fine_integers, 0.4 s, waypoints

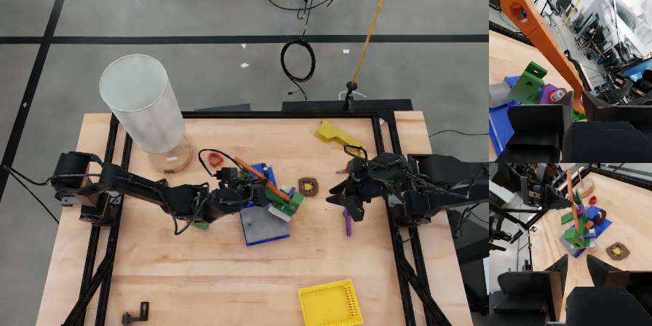R 3 -198 213, 0 76 -65, 81 -38 -45, 27. L 53 -20 181, 57 -75 -35, -35 -60 72, 12. Camera -271 15 1049, 40 1 -92, 1 -100 -1
339,-19797,21327,-20741,-10580,-4797,2734,5326,-2021,18085,20362,-513,8824,1171

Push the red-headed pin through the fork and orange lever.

317,-19782,21312,-20727,-10586,-4787,2710,5050,-2308,17994,20233,-368,8865,0
